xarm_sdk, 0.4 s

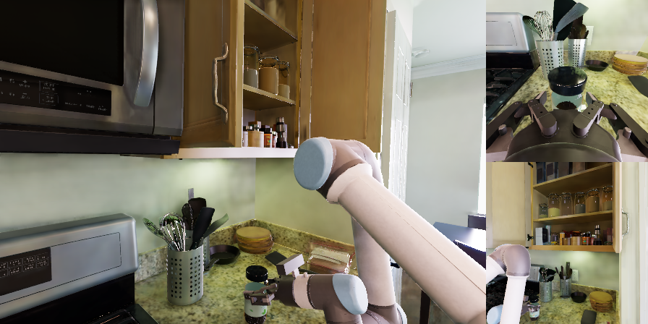R 569 45 95, 94 0 -34, 0 -100 -1, 85. Camera 135 583 494, 68 -73 -4, -73 -68 2
arm.set_servo_cartesian([569.4, 45.4, 94.6, -178.9, -69.8, -1.1])
arm.set_gripper_position(846)

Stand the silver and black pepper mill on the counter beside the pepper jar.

arm.set_servo_cartesian([547.8, 44.5, 120.5, -179.0, -70.0, -1.0])
arm.set_gripper_position(848)
